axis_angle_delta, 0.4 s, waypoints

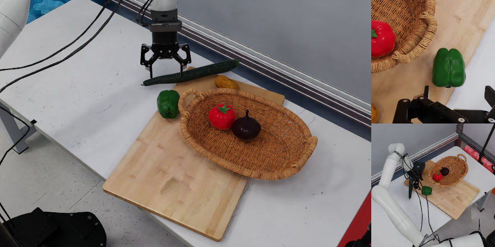R 564 82 138, -14 -31 -94, -92 39 0, 89. Camera 214 -774 971, 29 59 -75, 90 -44 0

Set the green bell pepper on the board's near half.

position: 0.8 1.4 5.5; rotation: -0.45 -0.87 -0.20 0.4; gripper: 8.9
